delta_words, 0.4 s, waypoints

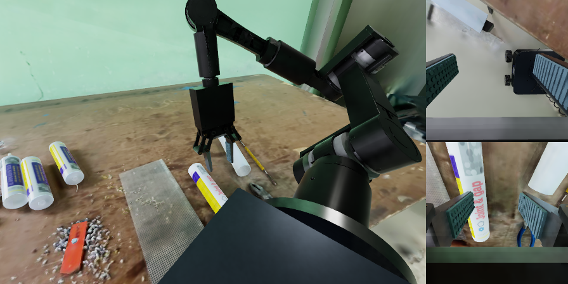R 18 344 375, 11 98 -18, 87 -1 49, 57. L -518 295 -199, 1 100 2, 62 -2 79, 84. Base. Head -52 35. Camera 435, 0 59 81, 100 0 0

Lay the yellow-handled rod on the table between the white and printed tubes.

R right 59 down 2 away 79 tipaway 3 cw 4 tipleft 1 close 21 L right 0 B500500500 E500500
